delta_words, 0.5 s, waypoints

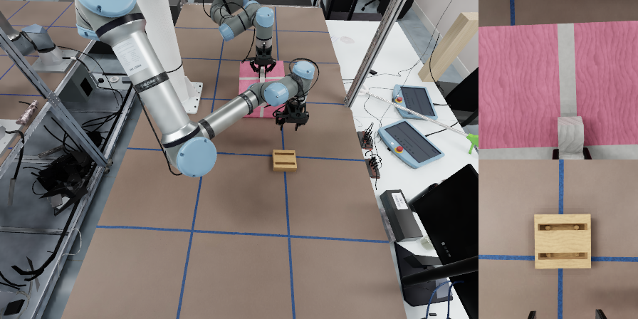R 226 839 745, -1 100 0, -100 -1 3, 65. L 124 820 1103, 4 100 4, -100 4 3, 27. Camera 1004, 0 83 56, 100 0 0

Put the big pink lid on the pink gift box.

R right 0 tipaway 0 open 1 L down 1 near 2 tipaway 0 close 27
